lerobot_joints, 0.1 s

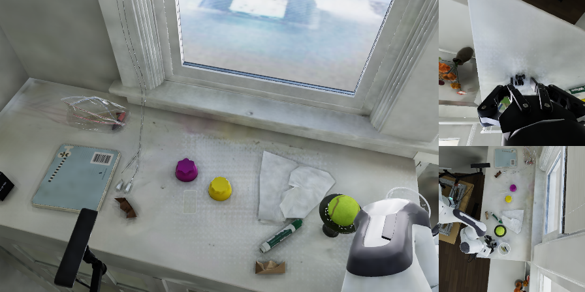R joints 24 -5 -50 -137 35 147 -81, 511 -194 14, 38 21 -90, -47 88 1, 50. Camera 124 8 761, 54 25 -80, 44 -90 1
{"j1.pos": 24.2, "j2.pos": -4.5, "j3.pos": -50.1, "j4.pos": -137.5, "j5.pos": 34.7, "j6.pos": 147.0, "j7.pos": -81.1, "grip.pos": 57}

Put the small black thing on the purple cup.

{"j1.pos": 24.5, "j2.pos": -2.9, "j3.pos": -50.3, "j4.pos": -136.9, "j5.pos": 36.0, "j6.pos": 147.1, "j7.pos": -82.2, "grip.pos": 11}
